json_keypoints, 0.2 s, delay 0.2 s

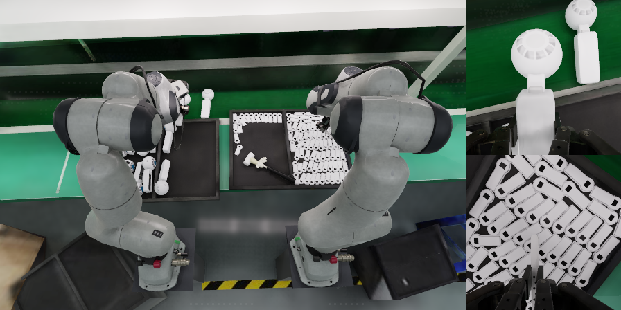R 485 -407 94, 1 0 -100, 54 -84 1, 10. L 592 257 103, 30 -7 -95, -20 -98 0, 42. Camera -168 2 1109, 47 1 -89, -2 -100 -2
{"right": {"points": [483.8, -406.5, 214.0, 476.9, -394.4, 93.9, 492.9, -419.4, 94.2]}, "left": {"points": [555.0, 264.4, 216.7, 585.5, 226.3, 102.8, 597.8, 286.8, 102.6]}}

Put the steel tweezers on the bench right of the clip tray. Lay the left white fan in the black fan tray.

{"right": {"points": [514.5, -533.4, 210.0, 511.7, -523.3, 90.1, 517.0, -542.6, 90.0]}, "left": {"points": [445.8, 237.7, 228.3, 482.1, 224.9, 114.1, 483.4, 246.6, 114.1]}}
